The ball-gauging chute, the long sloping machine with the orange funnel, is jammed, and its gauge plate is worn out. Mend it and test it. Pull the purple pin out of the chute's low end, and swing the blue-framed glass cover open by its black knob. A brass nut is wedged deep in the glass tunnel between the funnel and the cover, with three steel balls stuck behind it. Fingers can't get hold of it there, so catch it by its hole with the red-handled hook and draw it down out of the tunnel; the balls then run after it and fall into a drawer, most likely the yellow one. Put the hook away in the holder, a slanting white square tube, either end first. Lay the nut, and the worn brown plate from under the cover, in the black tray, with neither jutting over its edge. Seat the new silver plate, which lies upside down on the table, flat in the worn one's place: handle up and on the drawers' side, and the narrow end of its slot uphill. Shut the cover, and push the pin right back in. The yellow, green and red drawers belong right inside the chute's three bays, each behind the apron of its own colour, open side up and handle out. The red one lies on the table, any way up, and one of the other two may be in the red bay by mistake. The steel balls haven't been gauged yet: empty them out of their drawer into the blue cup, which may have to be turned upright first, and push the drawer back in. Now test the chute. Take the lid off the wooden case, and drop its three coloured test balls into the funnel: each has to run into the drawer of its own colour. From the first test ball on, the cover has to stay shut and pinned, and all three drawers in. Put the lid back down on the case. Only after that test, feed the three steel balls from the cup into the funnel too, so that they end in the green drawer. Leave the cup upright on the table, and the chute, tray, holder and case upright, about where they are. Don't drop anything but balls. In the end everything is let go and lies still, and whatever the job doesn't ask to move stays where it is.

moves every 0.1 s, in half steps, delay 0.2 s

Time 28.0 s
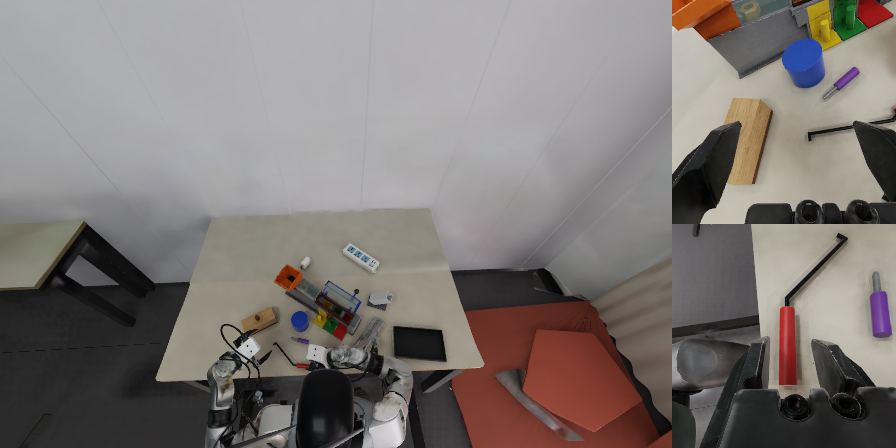C550 R466769314421562502508508599030e544737298 L434745327540559571563539433082e419733253

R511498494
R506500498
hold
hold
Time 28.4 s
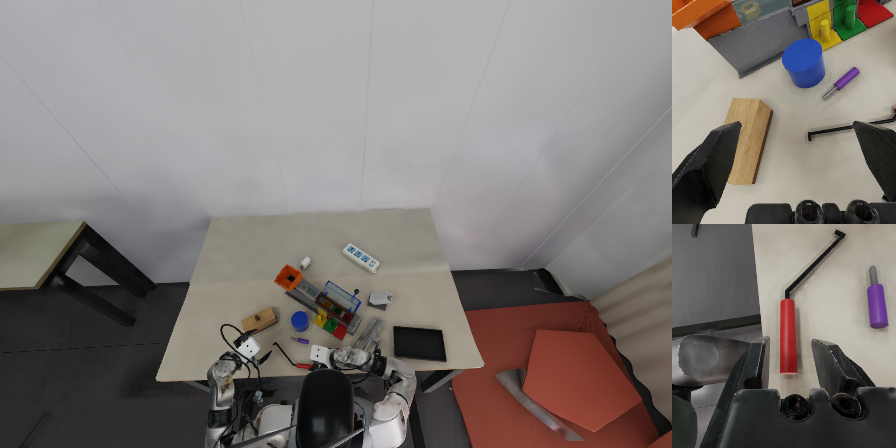C550 R468769313421561502509508599030e546736297 L434745327540559571563539433082e419733253

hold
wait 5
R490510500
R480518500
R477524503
